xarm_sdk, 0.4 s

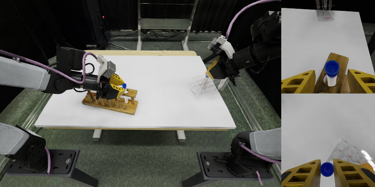R 281 -267 153, 36 54 -76, 83 -56 -1, 15. L 238 66 112, 15 -92 -37, -98 -17 2, 39. Camera -104 -18 466, 66 2 -75, 2 -100 -1
right.set_servo_cartesian([281.0, -266.8, 153.1, -179.4, -40.5, 55.8])
right.set_gripper_position(134)
left.set_servo_cartesian([237.8, 65.9, 111.9, 176.4, -68.4, -76.8])
left.set_gripper_position(351)

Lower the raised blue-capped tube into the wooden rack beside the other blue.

right.set_servo_cartesian([272.3, -262.2, 210.1, -178.4, -40.6, 55.5])
right.set_gripper_position(94)
left.set_servo_cartesian([246.4, 21.9, 183.2, 177.3, -68.1, -78.3])
left.set_gripper_position(309)
